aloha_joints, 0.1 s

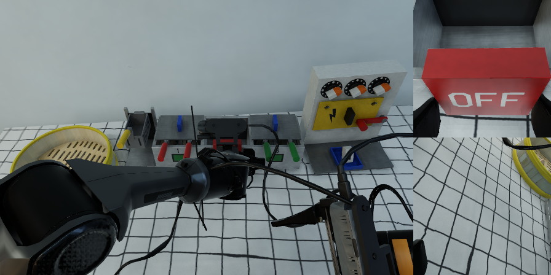R joints 16 69 -22 -91 -52 14, 179 -67 155, 22 87 -44, 81 10 58, 85. L joints -45 124 -84 70 34 -98, 445 -5 59, 74 -4 -68, -5 -100 0, 62. Camera 5 20 564, 71 3 -70, -1 -100 -5
[-0.787, 2.163, -1.459, 1.218, 0.594, -1.710, 0.62, 0.275, 1.207, -0.387, -1.581, -0.902, 0.242, 0.85]

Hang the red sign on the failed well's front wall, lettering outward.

[-0.782, 2.171, -1.454, 1.223, 0.579, -1.716, 0.51, 0.275, 1.207, -0.387, -1.581, -0.902, 0.242, 0.86]
